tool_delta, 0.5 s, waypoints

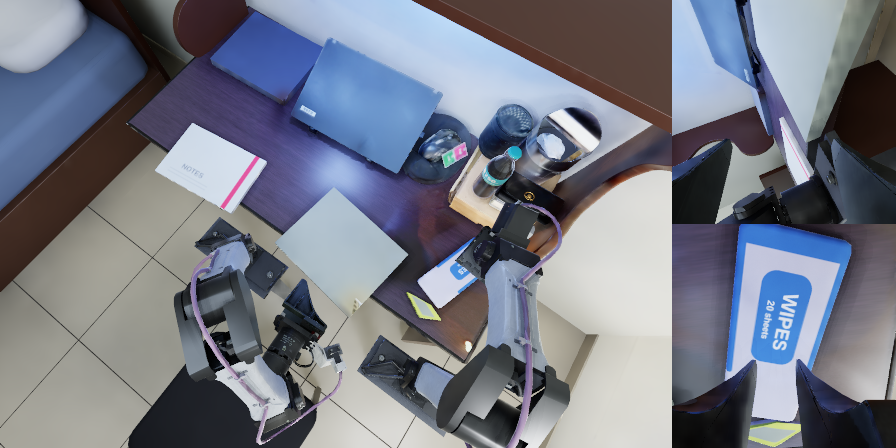R 313 790 153, 24 94 26, 74 0 -67, 29. L -78 777 86, 46 38 80, -27 92 -29, 74. Camera 853, 0 95 31, 100 0 0

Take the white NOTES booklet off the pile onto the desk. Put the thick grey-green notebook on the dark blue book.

R500500500500500500499 L509554527510510499501
